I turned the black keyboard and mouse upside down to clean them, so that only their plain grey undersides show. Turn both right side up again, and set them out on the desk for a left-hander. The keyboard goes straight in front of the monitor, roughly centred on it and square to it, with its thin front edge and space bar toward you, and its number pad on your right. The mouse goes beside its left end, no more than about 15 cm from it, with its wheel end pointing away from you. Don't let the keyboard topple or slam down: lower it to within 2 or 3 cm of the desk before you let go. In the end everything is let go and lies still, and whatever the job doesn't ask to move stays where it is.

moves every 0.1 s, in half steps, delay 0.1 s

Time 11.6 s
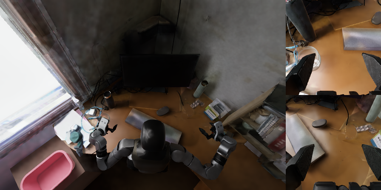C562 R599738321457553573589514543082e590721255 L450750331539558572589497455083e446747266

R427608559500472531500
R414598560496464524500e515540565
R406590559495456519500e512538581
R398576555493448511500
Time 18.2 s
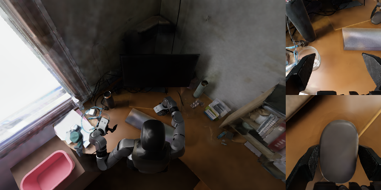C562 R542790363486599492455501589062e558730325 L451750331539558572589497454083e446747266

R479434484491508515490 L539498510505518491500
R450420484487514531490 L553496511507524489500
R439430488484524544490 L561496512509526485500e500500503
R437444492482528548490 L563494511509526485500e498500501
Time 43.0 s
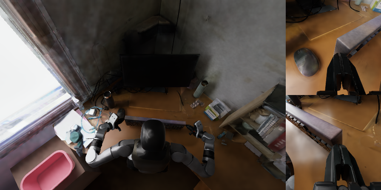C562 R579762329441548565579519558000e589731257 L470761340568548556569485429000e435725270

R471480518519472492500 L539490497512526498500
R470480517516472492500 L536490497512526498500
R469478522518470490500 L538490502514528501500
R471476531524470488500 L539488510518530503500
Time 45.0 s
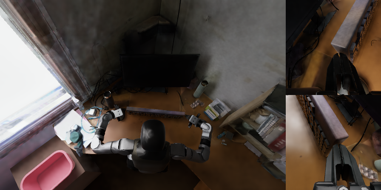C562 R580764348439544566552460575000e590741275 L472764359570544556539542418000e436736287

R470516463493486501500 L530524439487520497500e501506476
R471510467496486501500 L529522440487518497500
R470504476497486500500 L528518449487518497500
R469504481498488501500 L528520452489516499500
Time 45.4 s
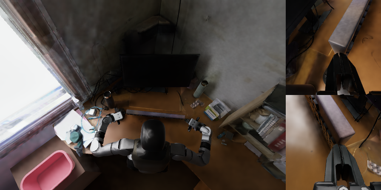C562 R579769341438548562551465578000e589741271 L472767353571546553538539416000e436736284

R473502486498490501500 L525520454487516497500
R493504488497498500500 L509518470490504500500
R491506486496500498500 L509520470488504502500
R491504492 L510516474491504502500
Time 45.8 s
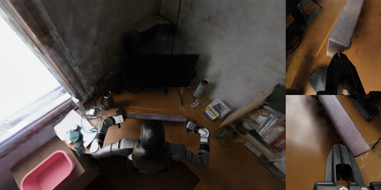C562 R574772335434550556548471583000e588741268 L475771345574550544531533411000e435736281

R489506496496500498500 L511516478491502502500
R489510496496500498500 L511520478488502502500
R489514493493500498500 L511522476487502503500
R491512495495500497500 L509522477487502503500
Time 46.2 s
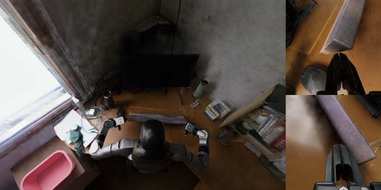C562 R572776332434552554549476584000e588741265 L476774342573554541530528409000e435735280

R490510498496498498500 L511520478488502502500
R490508500496498498500 L512518483490502500500
R491508502496500498500 L511518486491502502500
R490508503495500497500 L511516488491502502500
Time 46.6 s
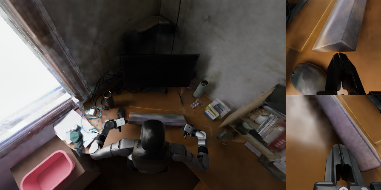C562 R571779330434555551549481585000e587741264 L476778339572559537529523407000e435734280

R491506505 L511514488491502502500
R491506505497500497500e494510502 L511512488491502502500
R492504506 L512510490493502501500
R494502508497500497500 L514510491494502499500
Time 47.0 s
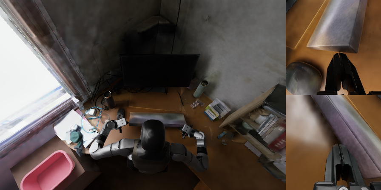C562 R568782328434557549550486585000e587741264 L477781338571563533528518406000e435734280

R495496509 L512506493
R495498509 L512506493497502500500
R494500508500498497500 L511510491493500501500
R492504506497500497500 L514512491493500501500
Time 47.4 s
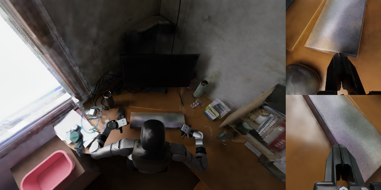C562 R567783329435558548551487585000e586742263 L479781337571563533528518406000e435734281

R491502508 L514512491493500501500
R491502508499498496500 L512512490494502502500
R492504506497498497500 L512512490493502504500
R492504506 L512512490491500502500
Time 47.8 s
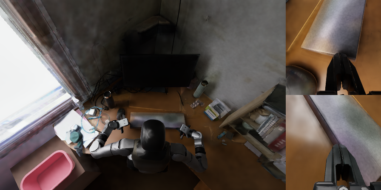C562 R566784328435560547551489585000e586742263 L480782337570564531527516405000e435735282

R492500509 L512512490493500501500e504510499
R492500509500500497500 L511512491
R492500509 L512510493496502501500
R491502508499500496500 L512510493494502502500
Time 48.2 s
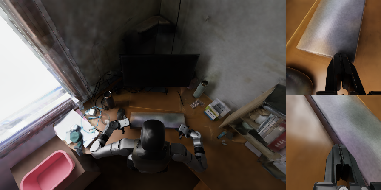C562 R564786328435561546552491585000e586743264 L482784337569566530528514405000e436736282

R491502508 L514512489494502502500
R494502508 L511510488
R495502507 L513508487
R494502505 L513506487
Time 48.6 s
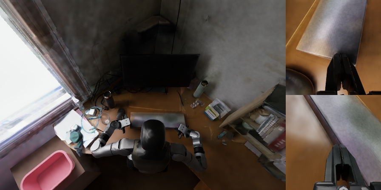C562 R563786329436561546552491585000e586743264 L482784337568567530528514405000e436737283

R494502505 L514506486493502498500
R495502507 L514506486495502497500
R495502504 L511506486495502497500
R497502505 L511506486495504497500
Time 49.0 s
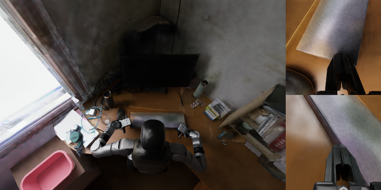C562 R563786329436561546552490585000e586743264 L483784338568567530529514405000e436737283

R497502505 L510506484495504497500
R497502505 L510506484495504497500
R497502505 L510504484496504498500
R497502505 L509504485496504498500
R497502505 L509504485496504498500
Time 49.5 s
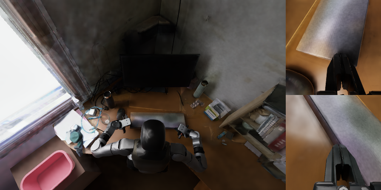C562 R563786329436561546552490585000e586743264 L483784338568567531529515405000e436737283

R497502505 L509504485495504497500
R497502505 L509504485493504498500
R502490506 L505498488495504497500
R506480508 L504494489495502497500
R511470507 L504488489495502497500
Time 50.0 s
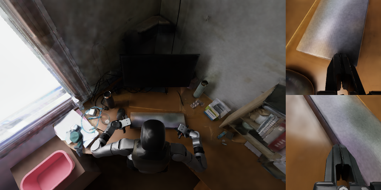C562 R563786328436562546552491585000e586742263 L483784337568567530528514405000e436737283

R514460511 L501484494
R516456513 L496482501
R513462513503498497500 L492482506
R521474514 L489482509
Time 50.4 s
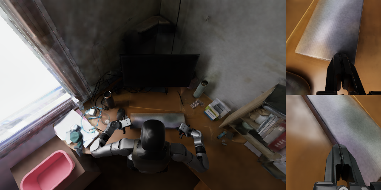C562 R565781328436563545552492585000e588740263 L484782335569567527526511404000e435735282

R528484516502498496500 L491484508
R537490516 L491484508
R538492515503498495500 L489482509
R540494514 L489482509
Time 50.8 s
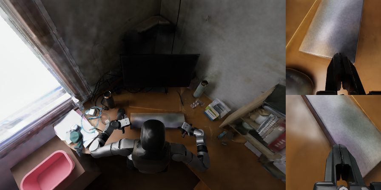C562 R569780329436564543551493586000e589739265 L482781336569567527527511404000e435734282

R540492514503498495500 L489482509
R530492514503498495500 L491486508
R529492513502498493500 L489490506503494500500
R529494513501498494500 L488494504503494500500
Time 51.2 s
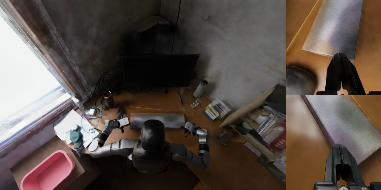C562 R574781330436564543550493586000e589739267 L481779335569567527527511404000e434732282

R533494512501498494500 L487494503503494500500
R533496512502498493500 L487494506503494500500
R529496510502498493500 L485496507503494500500
R527496511502498493500 L486496509
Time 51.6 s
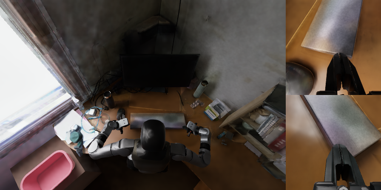C562 R578781331437565542550493586000e590739270 L479779334568568527528510405000e434731280

R524494511502498493500 L488496507
R523494509501498494500 L488496504
R522494511501498494500 L488498504503494500500
R522492511503498495500 L489498506
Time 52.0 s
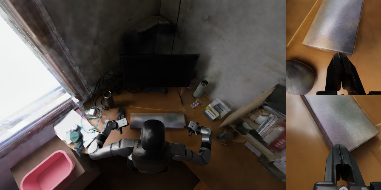C562 R582782331437566541550493586000e590739272 L478779334568568529529511405000e434731279

R518492509503498495500 L491496508
R516492510503498495500e509484514 L492496509
R514492511503498495500e510484515 L491498508
R513490513 L489498506
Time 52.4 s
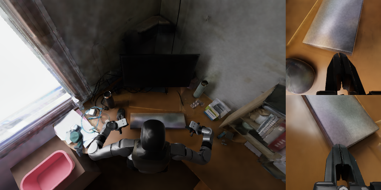C562 R584782331438568540549493587000e590739273 L477779334568567529530511405000e434731279

R511490514 L489498506
R514488514503498497500 L491498505
R514488511 L491498505500494500500
R514490511 L491500505
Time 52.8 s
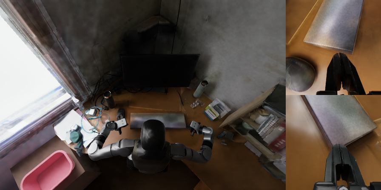C562 R585782331438567540549493587000e591738275 L476779334568567530530511405000e434730278

R514490511 L491498505
R514490511 L491498505
R513492510e507486512 L489498506
R513492510502500496500e507484512 L492498506
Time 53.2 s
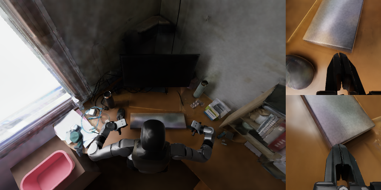C562 R587782331438568540548493587000e591738277 L475779333567568530531510406000e434730278

R512490511 L492498506
R509488514 L492498506
R509486514505500496500 L492498506
R506486513 L495498507
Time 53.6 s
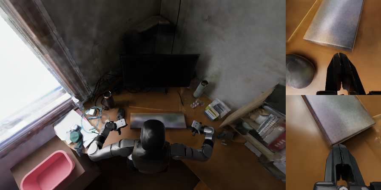C562 R588783331438568539548494587000e592737278 L475779333567567530531510406000e434730278

R506486513 L495498507
R504486512 L497498505
R505490509 L497498503
R502494506
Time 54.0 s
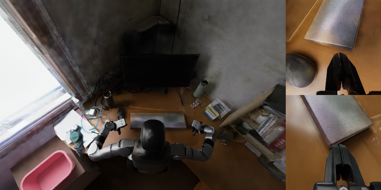C562 R588782332439569539548493587000e592736278 L475779334567567530532511406000e434730278

R501496504
hold
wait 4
R501510502 L504510499500498500500
R504518505 L507520496
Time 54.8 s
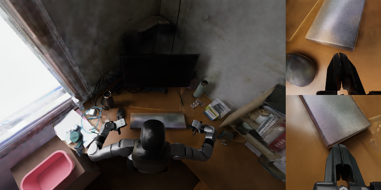C562 R588781333439568540548491587000e592736278 L474779334567567531533511406000e434731277

R503526503 L509528492500498500500
R501524494 L504524492
R499522496 L505522493500498503500
R497520497 L506520495
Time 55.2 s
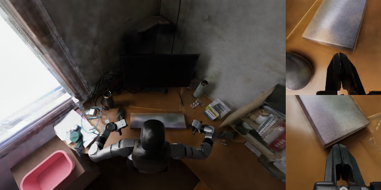C562 R589784334440568542549490587000e591738281 L476782334567566533535511407000e435733277

R496522498 L508522494
R496522495 L508520494
R496520498 L505518493500500503500
R492514496 L508514494
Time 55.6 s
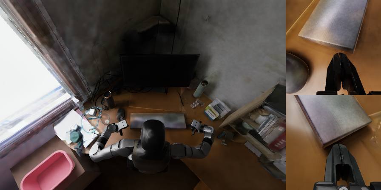C562 R589786335440568542549490586000e590740282 L477785333566567534537511408000e436734277

R488510495 L512508496
R485508494 L513506494
R487506497e505490496 L515504496
R492504499e506488501 L509504495
